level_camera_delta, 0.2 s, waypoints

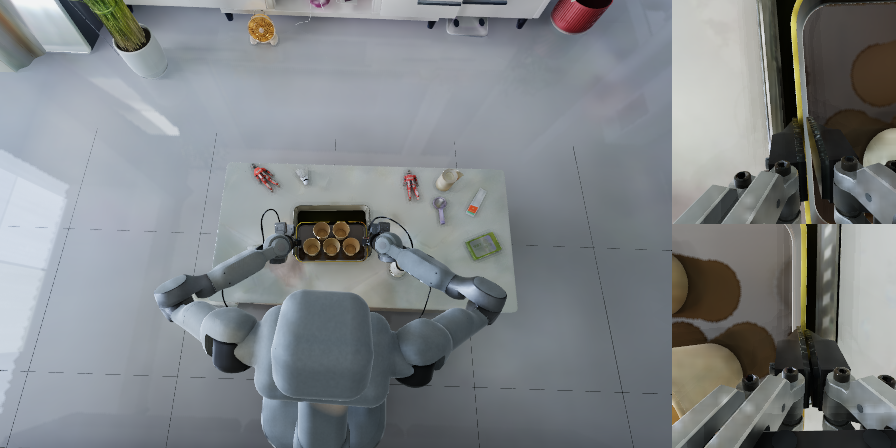R 157 1422 357, -14 96 26, 99 14 2, 5. L -157 1426 352, 12 96 27, 99 -13 1, 5. Camera 1494, 1 96 29, 100 -1 0

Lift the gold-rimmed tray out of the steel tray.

R500495455500500500495 L501493455500501500495
